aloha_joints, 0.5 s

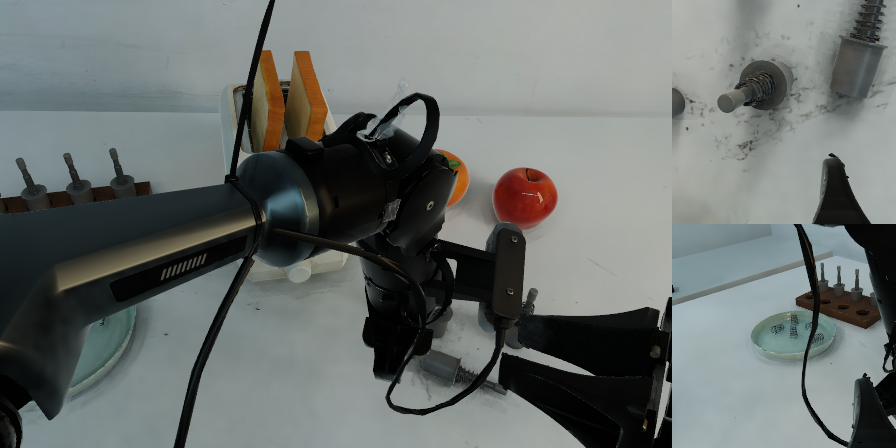R joints 12 53 -20 -76 -48 61, 205 -92 235, 51 84 -18, 85 -53 -8, 29. L joints -46 117 -98 3 57 55, 331 -50 89, 22 -18 -96, -94 24 -26, 39. Camera 19 29 507, 73 -2 -68, -1 -100 2
[-0.811, 2.047, -1.706, 0.055, 0.996, 0.959, 0.39, 0.204, 0.921, -0.352, -1.319, -0.843, 1.073, 0.29]

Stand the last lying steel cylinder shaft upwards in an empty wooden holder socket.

[-0.873, 2.151, -1.896, 0.078, 1.114, 1.055, 0.40, 0.170, 0.885, -0.318, -1.335, -0.856, 1.046, 0.30]
